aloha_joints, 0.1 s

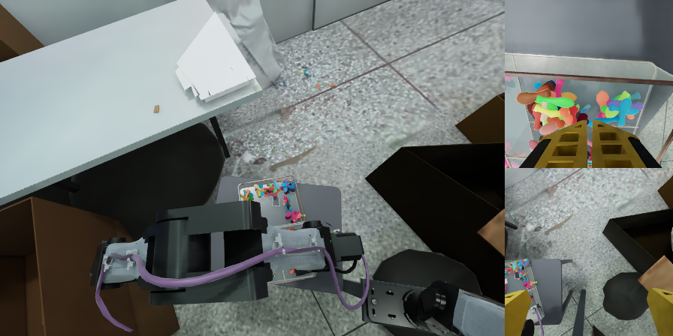R joints -12 77 98 -83 -5 -11, 278 -355 316, 49 -2 -87, 0 -100 2, 93. L joints -78 139 82 -35 0 -9, 82 -79 -112, 0 2 -100, -94 -35 -1, 0. Camera 51 0 561, 37 11 -92, 13 -99 -7
[-1.367, 2.419, 1.431, -0.603, -0.004, -0.149, 0.00, -0.211, 1.343, 1.718, -1.443, -0.087, -0.191, 1.00]

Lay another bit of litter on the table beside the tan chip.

[-1.377, 2.436, 1.444, -0.589, -0.002, -0.171, 0.00, -0.211, 1.343, 1.718, -1.443, -0.087, -0.191, 1.00]
